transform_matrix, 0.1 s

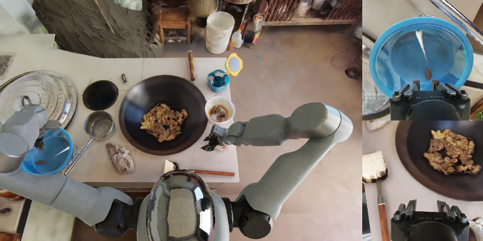R 356 -106 107, 15 44 -89, 93 -37 -2, 46. L 316 713 194, -12 40 -91, -96 -28 0, 25. Camera -12 -9 1210, 42 2 -91, 0 -100 -2
right matrix: 0.333 0.930 0.154 0.356 0.821 -0.366 0.438 -0.106 0.464 -0.020 -0.886 0.107; gripper: 0.046
left matrix: 0.251 -0.961 -0.117 0.316 -0.872 -0.276 0.403 0.713 -0.420 0.001 -0.908 0.194; gripper: 0.025

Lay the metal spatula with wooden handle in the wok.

right matrix: 0.272 0.954 0.128 0.325 0.834 -0.300 0.463 -0.099 0.480 -0.020 -0.877 0.096
left matrix: 0.251 -0.961 -0.117 0.317 -0.873 -0.277 0.402 0.713 -0.419 0.001 -0.908 0.194
